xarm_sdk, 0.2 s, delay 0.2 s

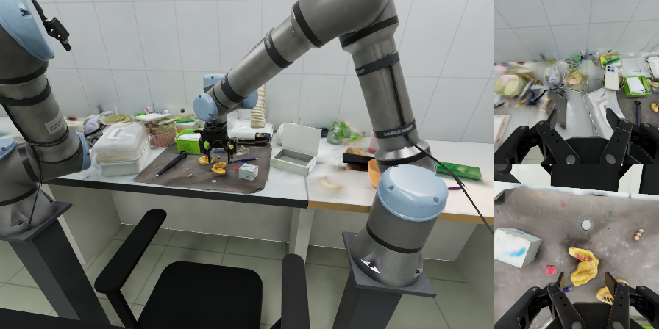R 364 1 29, -1 0 -100, -9 100 0, 73. L 374 556 423, 50 2 -87, -2 -100 -3, 88. Camera -445 -232 484, 86 13 -49, 15 -99 0
right.set_servo_cartesian([364.1, 0.7, 29.4, -180.0, -0.3, -174.6])
right.set_gripper_position(711)
left.set_servo_cartesian([373.7, 555.7, 422.8, -178.0, -29.7, -2.0])
left.set_gripper_position(850)

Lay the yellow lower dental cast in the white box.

right.set_servo_cartesian([364.1, 0.8, 11.9, -180.0, -0.3, -174.3])
right.set_gripper_position(710)
